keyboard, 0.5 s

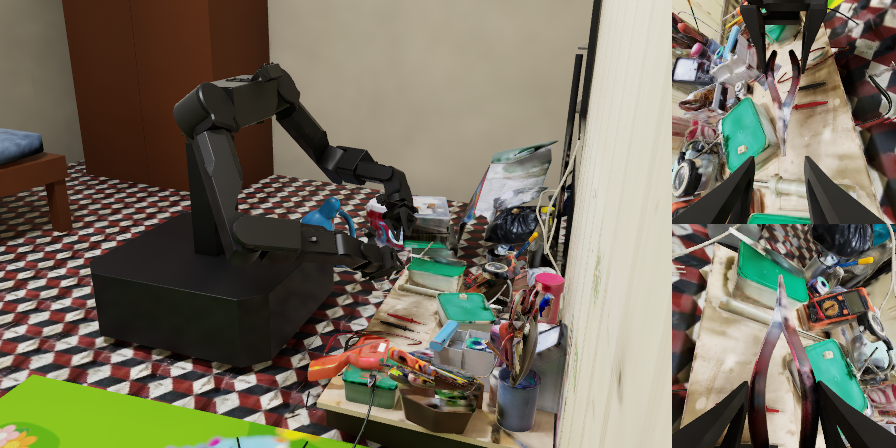R 165 723 1608, 66 50 56, 74 -55 -38, 52. L 201 676 1749, 3 55 -83, -74 57 36, 37. Base. Camera 878, 0 34 94, 100 0 0

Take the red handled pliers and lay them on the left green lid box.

R> x40 L> a1 f29 s49 k1
